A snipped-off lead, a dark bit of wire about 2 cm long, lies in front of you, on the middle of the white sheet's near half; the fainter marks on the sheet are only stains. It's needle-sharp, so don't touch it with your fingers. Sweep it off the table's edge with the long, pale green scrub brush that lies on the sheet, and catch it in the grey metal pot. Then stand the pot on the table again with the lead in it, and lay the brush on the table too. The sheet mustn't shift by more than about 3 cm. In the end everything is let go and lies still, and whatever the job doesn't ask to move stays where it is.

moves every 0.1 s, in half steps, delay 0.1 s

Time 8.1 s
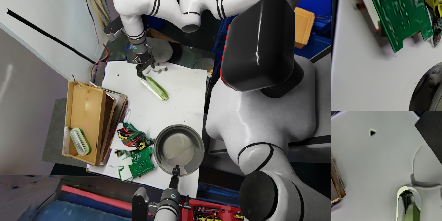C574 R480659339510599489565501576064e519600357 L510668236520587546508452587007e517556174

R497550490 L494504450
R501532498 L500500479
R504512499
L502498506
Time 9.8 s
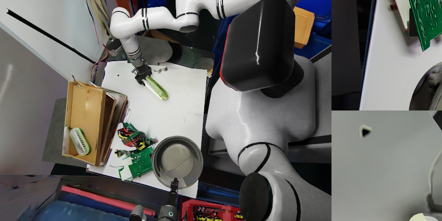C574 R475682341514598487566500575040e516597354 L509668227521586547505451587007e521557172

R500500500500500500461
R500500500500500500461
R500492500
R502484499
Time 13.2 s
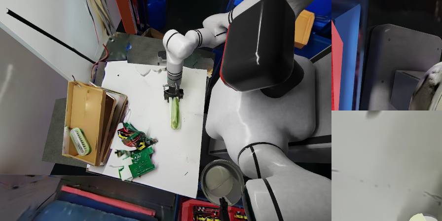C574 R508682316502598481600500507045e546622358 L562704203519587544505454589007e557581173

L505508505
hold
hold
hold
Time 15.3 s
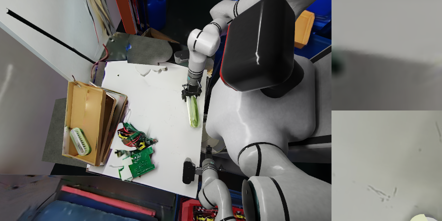C574 R530682318504598481597500523044e556620372 L552707261521587544506454589006e548604183

R540500510500490500500 L510496566
R531500508500494500500 L502496537
R525500508 L501496518
R512500505 L499498504
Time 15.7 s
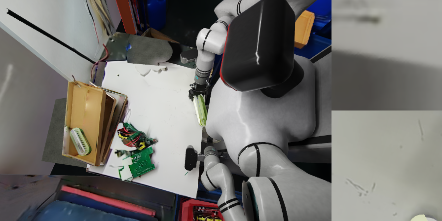C574 R537682319505598481596500529044e560620374 L554707271521587545506453588006e553611190

R505500503 L500496506
L500496506
L498496507
L498496507
L498496507
L498496507
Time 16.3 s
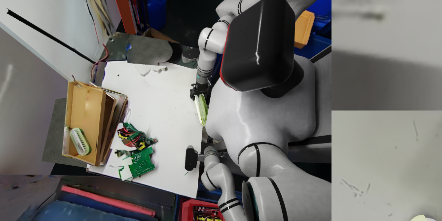C574 R538682319505598481596500529044e562619375 L554707271521587544506454588006e553611190

L498496507
L498496507
L498498507
L499498504
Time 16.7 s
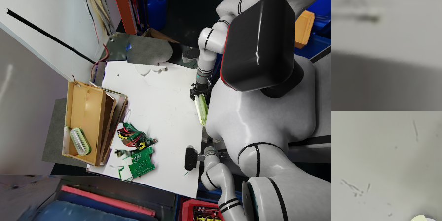C574 R538682319505598481596500529044e562619375 L554706271521587545506453588006e553610190

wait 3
R487500504 L493500473
R473500507 L486500444
R451500511 L476504399
R440500515 L469504374
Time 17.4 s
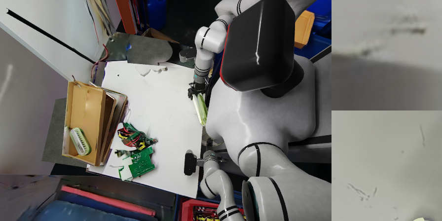C574 R535682320505598481596500529044e559619375 L552706265521586547506451587006e550606185

R434500516 L465504358
R436500516 L463502359e444420455
R443498512 L466504362494496502495e494436471
R449498510 L480502367495492497495
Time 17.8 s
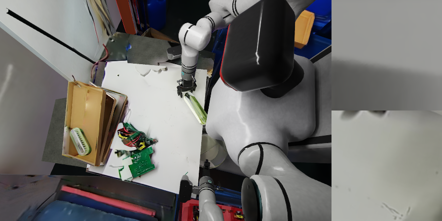C574 R522682324505598481596500529044e552617376 L546706239521586546509452587006e540591175

R465500508 L522498378496492495495
R474500505 L553496392499494496495
R488498501 L585492404500496494495
R494498500 L592490412498494494495
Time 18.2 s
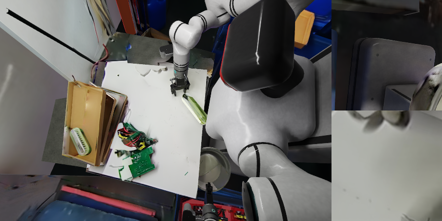C574 R516682325505598482596500529044e548615376 L550706215520587545508453588006e550584172

L574454444501496496495
L547418466
L520388484
L515372486e522376498
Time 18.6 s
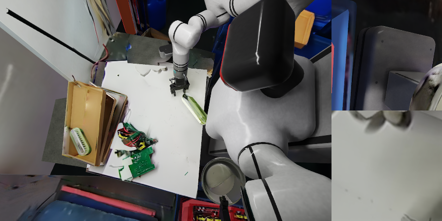C574 R516682325505598481596500529044e548615376 L561695205519587546506452588006e559573172

L498380494e510386506
L491396498
L454434521
L422468534
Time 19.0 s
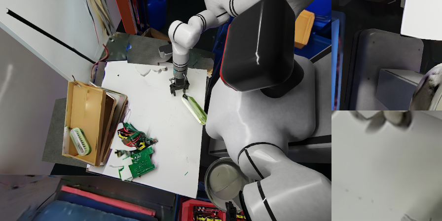C574 R516682325505598481596500529044e547615376 L558673207520587546505452588006e559554172

L392492544
L384502547
L377506551499506502495
L378506553501506502495e425554492
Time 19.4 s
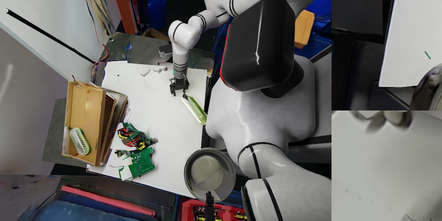C574 R516682325505598481596500529044e547615376 L537672216520587545502453588006e545555170

L383506555501506504495e429560497
L386510554501506504495
L427516537501506502495
L462522519
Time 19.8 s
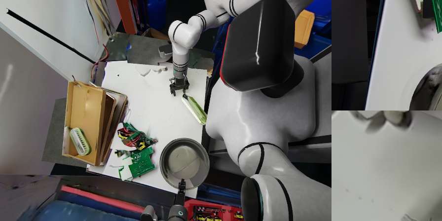C574 R516682325505598481596500529044e547615376 L514673226520587545504453588006e531565169

L493522504498502499495
L496516501
L498508499
L498504499
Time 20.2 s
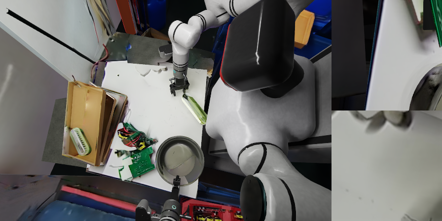C574 R516682325505598481596500529044e547615376 L512677228521587544505454589006e527569170

L498504499
L498504499
L498504499
L498504499
L498504499
L498504499
L499504498
L499504498
L498504499
L498504499
L498504499
R508500498500478500520 L498504499
R515500494500460500520 L498504499
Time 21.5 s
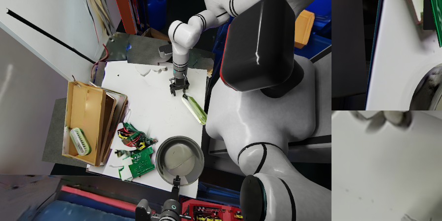C574 R516682325506598482595501532047e547615376 L512677228521587544505454589006e527569170

R521500486502456499514 L498504499
R526500480502458499500 L499504498
R534500464500476500500 L498504499
R538500450500492500500 L498504499
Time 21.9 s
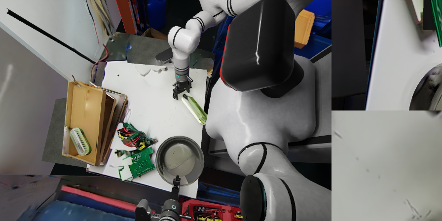C574 R520682322510598485582500557063e543613374 L512677228521587544505454589006e527569170

R533498454 L498504499
R523498464 L498504499
R512500482498500501460 L498504499
R506500492498498501460 L498504499
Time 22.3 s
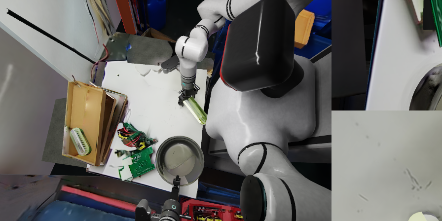C574 R526682315511598485581500558058e543616370 L512677228521587544505454589006e527569170

R502500499500500500460 L498504499
R502500499500500500461 L498504499
R502500499500500500462 L498504499
R500500500500498500462 L498504499
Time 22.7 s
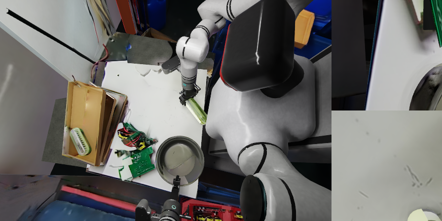C574 R526682314511598484581500558039e543616370 L512677228521587544505454589006e527569170

R494492508 L498504499
R488486518 L499504498
R475488538 L498504499
R466492551 L498504499
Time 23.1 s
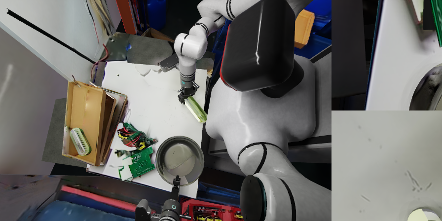C574 R524681316511598484581501559039e542615372 L512677228521587544505454589006e527569170

R462500556 L498504499
R466506551 L498504499
R477510536 L498504499
R487512522 L498504499
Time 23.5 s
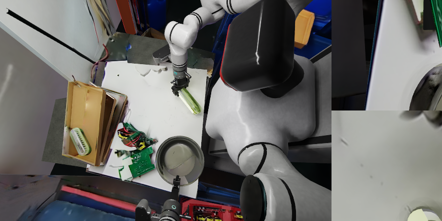C574 R517681326511598484581500559039e542611377 L512677228521587544505454589006e527569170

R496508507 L498504499
R501504502 L498504499
L498504499
L498504499
